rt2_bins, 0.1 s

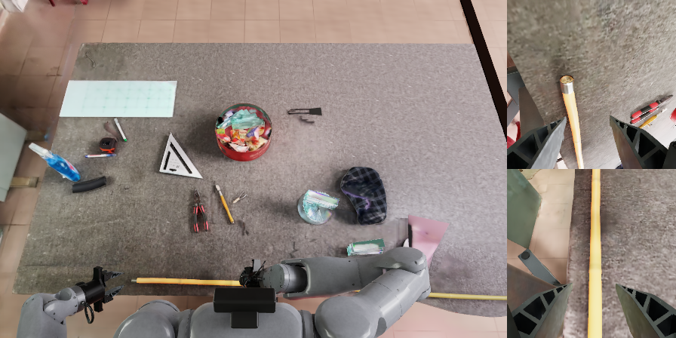R 123 29 80, 1 57 -82, 100 -2 0, 41. L 129 436 94, 36 -50 -79, 91 -2 42, 42. Camera 62 -18 1253, 38 1 -92, 1 -100 -1

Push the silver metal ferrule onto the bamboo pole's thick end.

0 127 128 127 128 128 128 126 128 128 128 128 128 128 126
